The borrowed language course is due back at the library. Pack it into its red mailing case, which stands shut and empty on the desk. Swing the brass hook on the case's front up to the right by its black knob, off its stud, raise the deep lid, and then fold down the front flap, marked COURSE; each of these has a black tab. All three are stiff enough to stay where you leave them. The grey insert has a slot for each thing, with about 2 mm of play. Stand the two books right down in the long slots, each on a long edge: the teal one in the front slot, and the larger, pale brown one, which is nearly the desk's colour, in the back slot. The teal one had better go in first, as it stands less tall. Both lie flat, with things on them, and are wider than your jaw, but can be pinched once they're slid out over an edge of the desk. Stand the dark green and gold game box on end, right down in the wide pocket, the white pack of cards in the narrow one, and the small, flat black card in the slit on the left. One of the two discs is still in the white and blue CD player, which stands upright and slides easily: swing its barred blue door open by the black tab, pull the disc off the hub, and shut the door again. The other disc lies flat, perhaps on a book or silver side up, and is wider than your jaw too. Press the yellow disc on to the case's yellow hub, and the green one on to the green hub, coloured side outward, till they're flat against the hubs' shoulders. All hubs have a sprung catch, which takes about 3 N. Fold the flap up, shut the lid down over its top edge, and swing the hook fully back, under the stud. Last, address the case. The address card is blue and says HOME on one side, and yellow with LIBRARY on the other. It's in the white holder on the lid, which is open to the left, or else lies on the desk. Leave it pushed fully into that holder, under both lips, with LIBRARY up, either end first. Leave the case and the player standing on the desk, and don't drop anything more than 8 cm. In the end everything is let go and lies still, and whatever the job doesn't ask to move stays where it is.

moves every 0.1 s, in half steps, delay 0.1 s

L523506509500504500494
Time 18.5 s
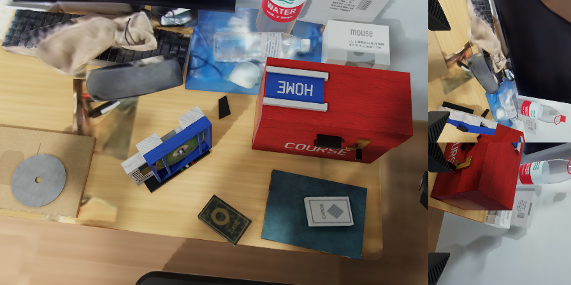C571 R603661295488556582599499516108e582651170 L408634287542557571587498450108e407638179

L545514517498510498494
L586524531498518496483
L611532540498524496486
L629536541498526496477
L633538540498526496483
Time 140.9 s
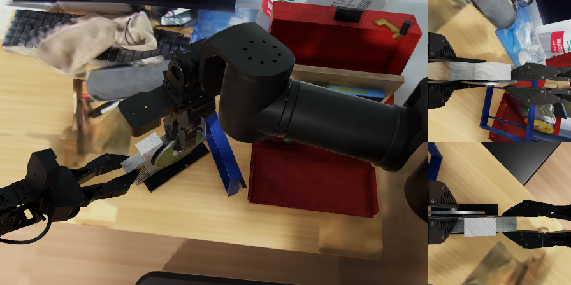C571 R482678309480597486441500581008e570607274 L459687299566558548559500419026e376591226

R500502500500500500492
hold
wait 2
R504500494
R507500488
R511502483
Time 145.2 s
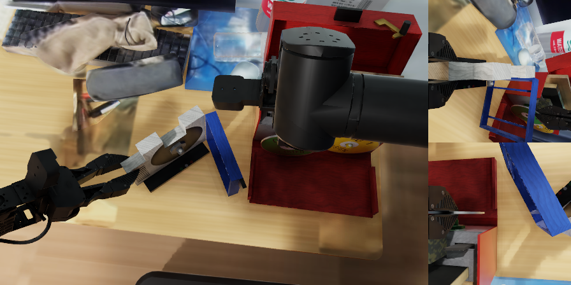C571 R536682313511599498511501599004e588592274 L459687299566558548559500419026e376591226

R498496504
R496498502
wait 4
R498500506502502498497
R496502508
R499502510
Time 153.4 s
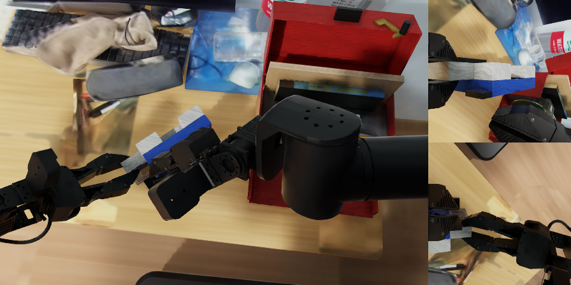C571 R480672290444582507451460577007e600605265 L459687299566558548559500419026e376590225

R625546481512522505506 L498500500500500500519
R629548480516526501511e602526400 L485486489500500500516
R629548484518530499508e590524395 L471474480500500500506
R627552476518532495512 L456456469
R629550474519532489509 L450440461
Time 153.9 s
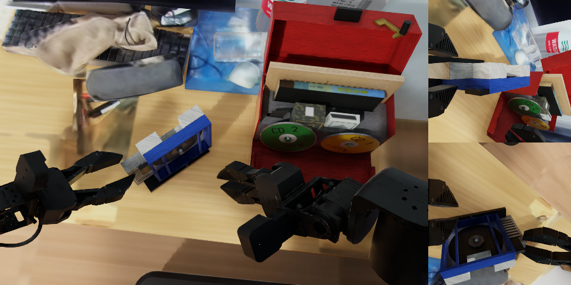C571 R512681291448576539472441576020e624610243 L455680296567557548558500419043e376583223

R624546467517532485508 L460428472
R626546465517536483500 L475424483
R619544453513538481500e514534435 L498440506500506502494
R617548441507538482500e504546438 L512458527502512504494
R597544438503534486500 L533462558502522504480
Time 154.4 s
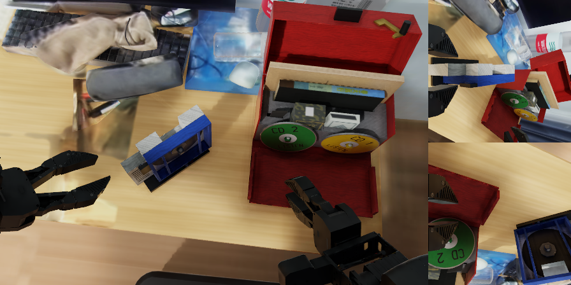C571 R545688287478570568487429569027e631615227 L451664294568558544555500416039e377570219

R583540439499532488500 L549460581502530506483
R553526453498524492500 L554450597505532510474e493558554
R534522460496516496500 L554444601503532510482e498580564
R515512477496508498500 L552442595501526510487
R505510484 L547442589501520510500
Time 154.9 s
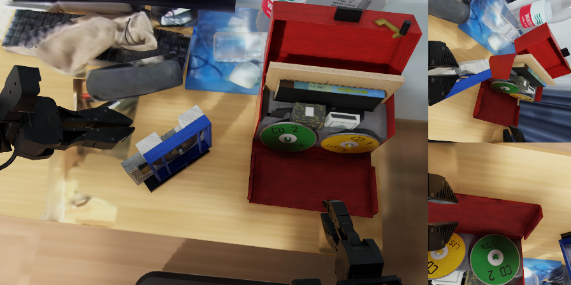C571 R560693279497569572496428569027e630623218 L465655313573565521527500404006e378586231

R498506492 L545440580500516508500
R498506492e501504486 L545440576498512506500
R500506492e501504484 L533454556498506506500
R499514484 L526466539498504504500
R499510490 L509486519
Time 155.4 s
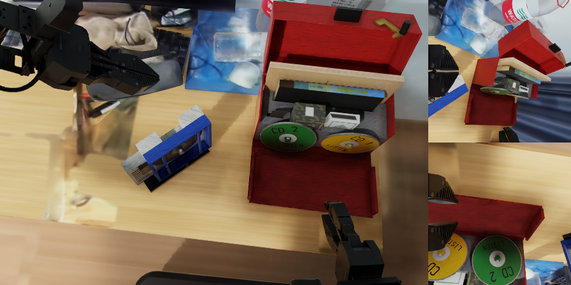C571 R559693279497570572496428569027e629624217 L475644327570571511515500401002e387608248

R500508492 L502496508
R500506492 L494504502
R500506492 L496504502
R500506492 L496504502
R500506492 L496504502
R500506492 L496504502
R500506494 L496504502
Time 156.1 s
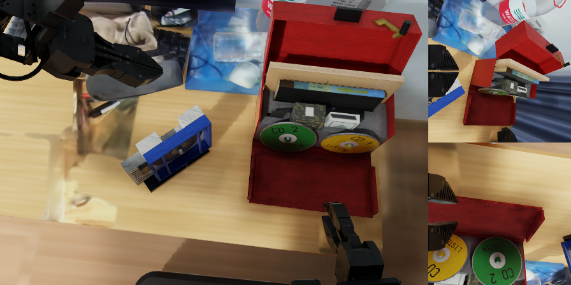C571 R559693279497570571496429570027e629625217 L476643328570571511515500401002e388609251

R500504494 L496502500
R500502496
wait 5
R485504511
R469506522502502500500
R446502543506504500500
R433512548502506500500
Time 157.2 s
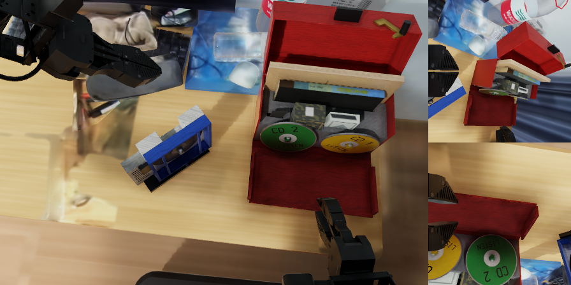C571 R554694283497569572496428569027e622631218 L475643328570571511516500401002e388609251

R421510559504508500500e404590508
R422504563506506500500
R433504560504506500500
R444498563506508502500e423538525
R466498568506506502500e450526507
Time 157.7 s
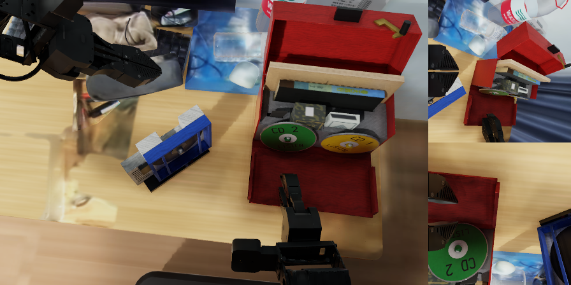C571 R536695298501567574500426567027e604647221 L475643328570571511516500401002e388609251

R484504569
R499504558
R499502544502500500500e489510487
R499500524e493510480
R504504504
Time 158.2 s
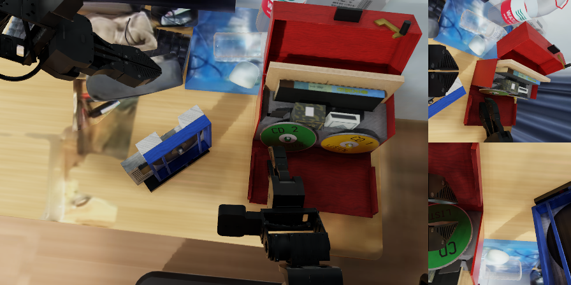C571 R534696310501566575501425566027e597650222 L475643328570571511516500401002e388609251

hold
hold
hold
R500500508
R501500512
R501498514
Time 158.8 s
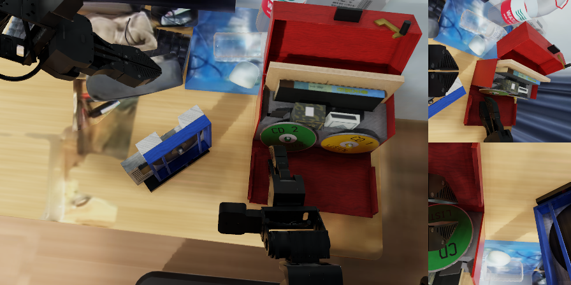C571 R534697310501567574501426567027e597651220 L475643328570571511516500401002e388609251

R499496516e487510485
R501496516e485512481
R505504510498502498500
R502502508
R499496512
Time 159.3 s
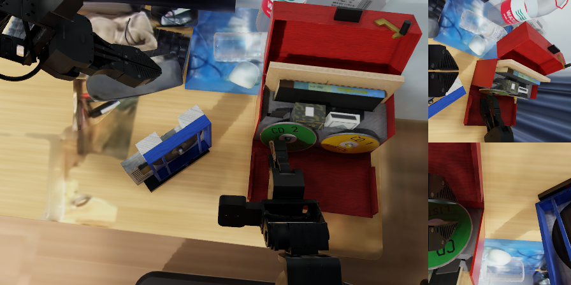C571 R534697313502567574500426567027e595652219 L475643328570571511516500401002e388609251

R501498514e491506490
R501498516e491506488
R505502512
R500500500
R500500500
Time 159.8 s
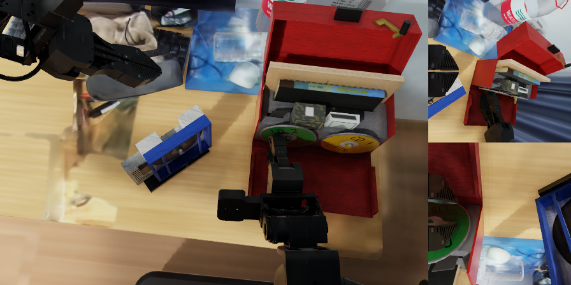C571 R533697315502567574500426567027e594653218 L475643328570571511516500401002e388609251

hold
hold
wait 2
R497498480498498502500
R494498460
R506490428
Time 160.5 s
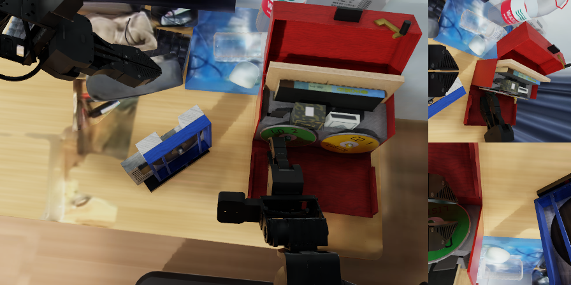C571 R533696312501567574500426567027e596652214 L475643328570571511516500401002e388609251

R519482407496500500500
R534482404e540490424
R545480413e549482413
R567496416496496500500
R579506421494494498500
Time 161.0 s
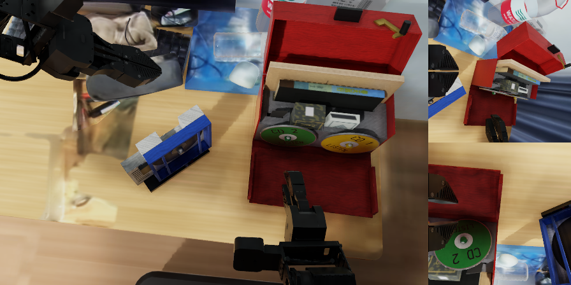C571 R543691291500567574500426567028e607647200 L475643328570571511516500401002e388609251

R580512431492494498500
R573514442494494500500e581418449
R554510457496494500500e558434459
R536510466
R517504485
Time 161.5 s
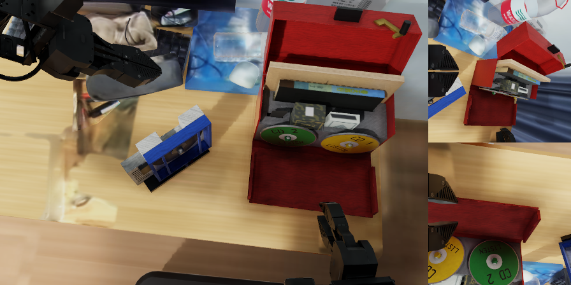C571 R559694278497570571497429570028e624632190 L475643328570571511516500401002e388609251

R504502494
hold
hold
R502518506
R505538512
R507546516
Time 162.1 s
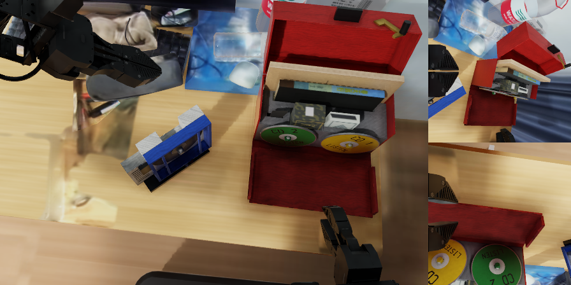C571 R560698278496571571496429571028e625631190 L475643328570571511516500401002e388609251

R503544518
R502526526
R502510532
R500482532
R500466526502498502500
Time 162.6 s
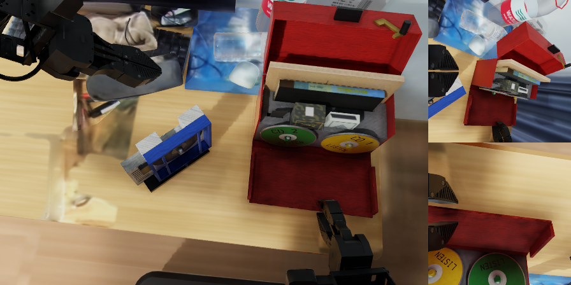C571 R560704283497571570496430571028e624632192 L475643328570571511516500401002e388609251

R500440530
R502420536
R505412550508502500500
R509420554506502500500
R512428559
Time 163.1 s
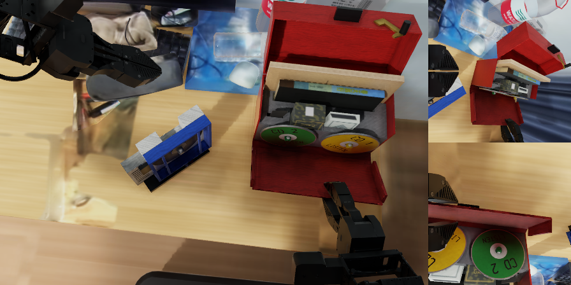C571 R560688291496571570496430571028e626631197 L475643328570571511516500401002e388609251

R512432567
R512444573e494506534
R513452577e490510535
R512468567502502498500
R509478558
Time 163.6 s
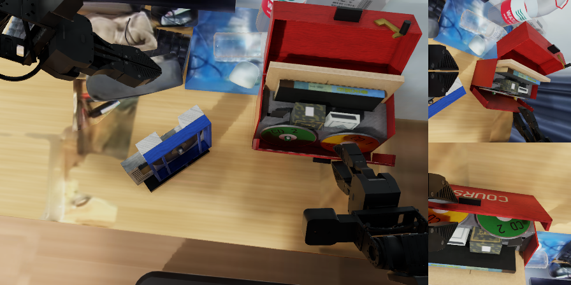C571 R563677307497571570496430571028e626631205 L475643328570571511516500401002e388609251

R505488546
R502492536500500500500
R501496520
R501494510
R500496504
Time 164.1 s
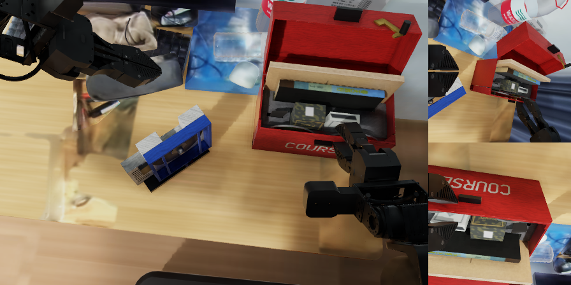C571 R563676313497571570496430571028e625632210 L475643328570571511516500401002e388609251

R500496502
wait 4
R497480488502498502500
R494462474
R487432487500500502513
R476408505498500502513
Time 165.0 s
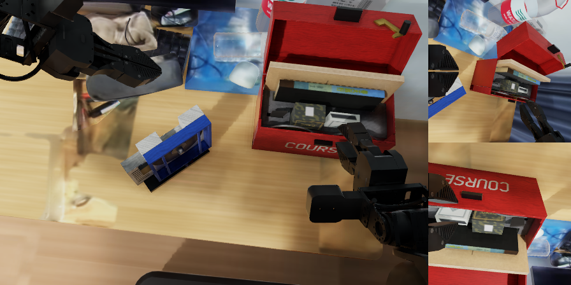C571 R562669310496572570496430572031e625631213 L475643328570571511516500401002e388609251

R476388527504500500520
R476388533506500500514
R485406547500500500516
R493422556496502500510
R504436574490504501509
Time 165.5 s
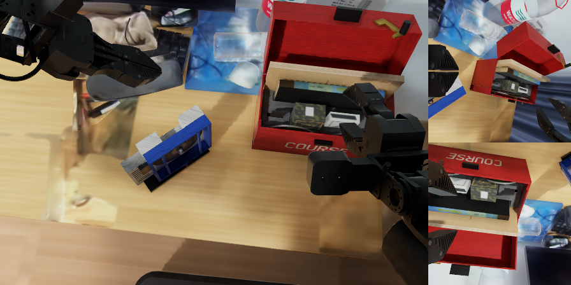C571 R558645319497573568496432573056e619629230 L475643328570571511516500401002e388609251

R507452582482502501506
R516464607476504499500
R521472625472504498500
R524474627470502498500e462418598
R523476621470502498500e457406593
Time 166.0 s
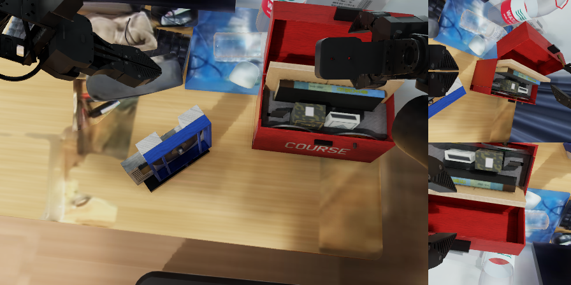C571 R561640344498589546496454589061e610620251 L475643328570571511516500401002e388609251

R520488595478500497500
R506508566482498499500
R502542532488498501500
R499560512e504496500
R498564500e514500493
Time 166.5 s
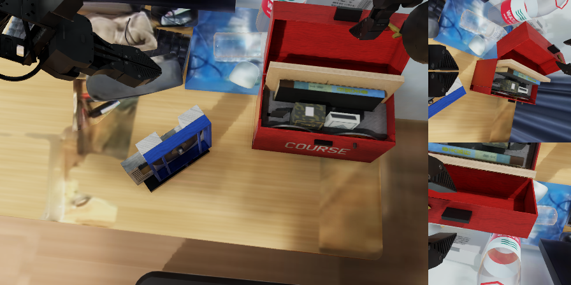C571 R562645359497594534495466594061e603609263 L475643328570571511516500401002e388609251

R506550500
R497518482504498500500
R492498458504498500500
R488484435506498500500
R485482421510496499500e554496461
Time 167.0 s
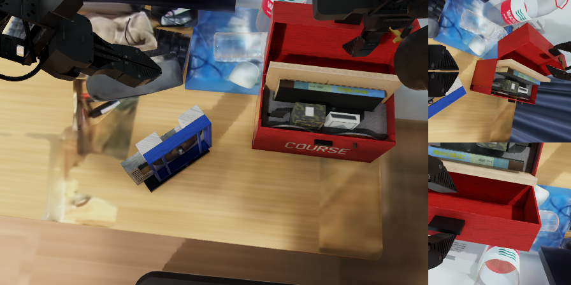C571 R562647353498592538495462592062e609611258 L475643328570571511516500401002e388609251

R485492413510496501500e558494457
R487500409510498499500
R487514409512498499500
R484526407510498501500
R486538407508498502500
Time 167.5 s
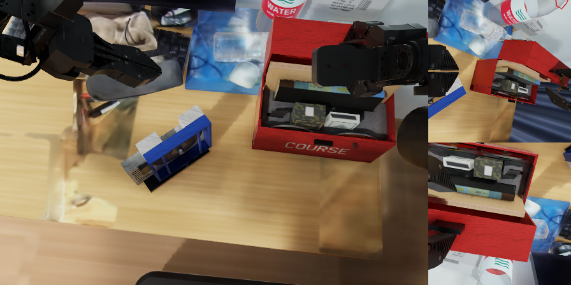C571 R559646332497586551495449586062e620612247 L475643328570571511516500401002e388609251

R487548409508498502500e529512454
R489558415508498502500e523518453
R491564416508498500500
R492572426508500500500
R494576432510500501500
